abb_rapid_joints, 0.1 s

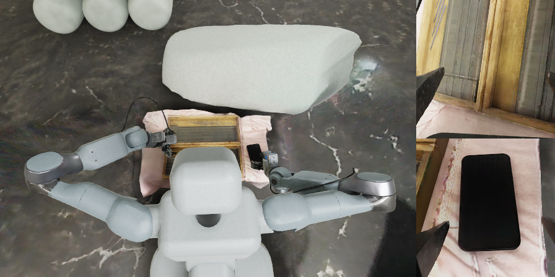R joints 21 9 -103 126 90 1 37, 397 -290 292, 65 8 -76, 13 -99 1, 94. L joints -53 -26 108 -114 -44 17 23, 465 158 396, 34 -47 -81, -93 -8 -35, 101. Camera -169 -9 1533, 50 0 -87, -3 -100 -2
T_ROB_R: MoveAbsJ [20.8,9.2,-102.5,125.9,89.6,1.3,37.1], vmax, fine, tool0;
T_ROB_R: g_MoveTo 94.4;
T_ROB_L: MoveAbsJ [-53.4,-26.2,108.2,-113.7,-44.0,16.6,23.3], vmax, fine, tool0;
T_ROB_L: g_MoveTo 101.4;

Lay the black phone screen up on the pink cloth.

T_ROB_R: MoveAbsJ [23.9,3.9,-101.2,130.7,89.2,-3.2,37.2], vmax, fine, tool0;
T_ROB_R: g_MoveTo 95.5;
